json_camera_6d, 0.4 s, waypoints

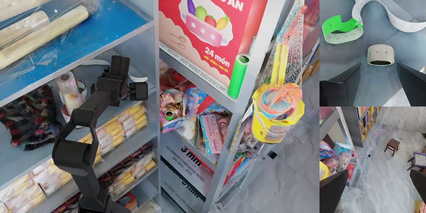R 530 89 676, 36 -9 93, 87 39 -30, 86. L -134 -47 1092, -3 -1 100, 100 -4 3, 48. Camera 1209, 0 -62 -79
{"right": {"position": [0.530, 0.089, 0.676], "rotation": [0.337, -0.916, -0.219, 0.870, 0.391, -0.301], "gripper": 0.086}, "left": {"position": [-0.134, -0.047, 1.092], "rotation": [-0.036, -0.999, -0.008, 0.999, -0.036, 0.027], "gripper": 0.048}}

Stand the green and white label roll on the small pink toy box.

{"right": {"position": [0.530, 0.089, 0.676], "rotation": [0.335, -0.916, -0.220, 0.870, 0.390, -0.301], "gripper": 0.086}, "left": {"position": [-0.134, -0.056, 1.109], "rotation": [-0.026, -1.000, 0.003, 1.000, -0.026, 0.016], "gripper": 0.049}}
